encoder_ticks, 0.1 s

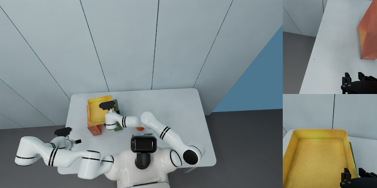R joints 122 125 -140 -37 58 72 82, 399 177 243, 58 9 -81, 15 -99 0, 30. L joints -13 -28 163 115 -19 -16 -97, 223 454 156, 34 7 -94, 21 -98 0, 29. Camera -153 10 1371, 52 -3 -85, -8 -100 -1
3441,3467,456,1628,2708,2866,2984,30,1897,1728,3903,3361,1828,1862,945,29

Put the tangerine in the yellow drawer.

3442,3396,467,1524,2718,2920,2993,30,1936,1683,3859,3402,1913,1804,958,30
